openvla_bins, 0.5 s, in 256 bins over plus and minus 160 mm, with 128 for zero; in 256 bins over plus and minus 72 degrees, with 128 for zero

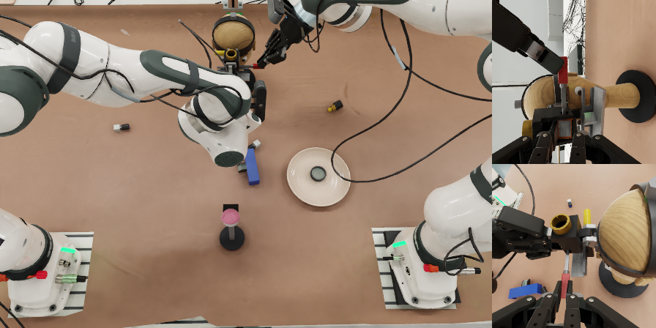R 47 -293 1049, -61 51 61, -1 -77 64, 11. L -41 -280 1055, 1 -77 64, -1 64 77, 22. Camera 1072, 1 -42 -91

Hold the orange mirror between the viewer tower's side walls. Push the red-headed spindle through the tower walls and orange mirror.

128 128 128 128 128 128 0 129 128 128 128 128 128 0
